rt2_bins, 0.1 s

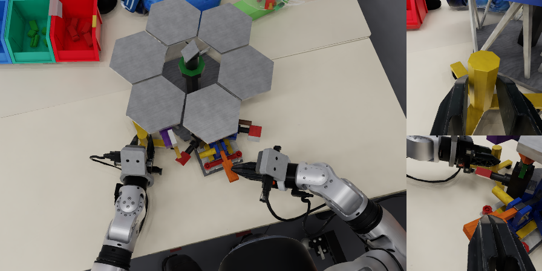R 257 -39 113, 39 84 -37, 91 -42 0, 0. L 383 139 53, 93 -28 -25, -29 -96 0, 23. Camera 83 70 929, 30 -7 -95, -22 -98 0

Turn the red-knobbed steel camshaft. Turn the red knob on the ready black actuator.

0 130 121 131 127 122 129 130 128 128 128 128 128 128 144
